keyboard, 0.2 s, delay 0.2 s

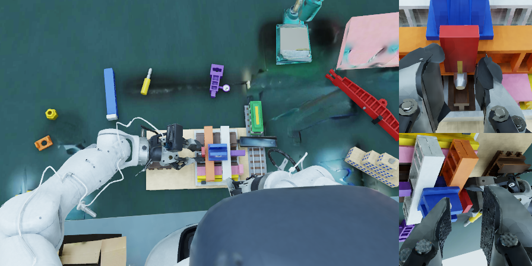R 88 876 94, -43 89 12, -84 -35 -41, 22. L 0 974 201, 97 26 2, 2 -2 -100, 21. Camera 1050, 0 97 26, 100 0 0

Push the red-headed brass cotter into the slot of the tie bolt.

L> z17
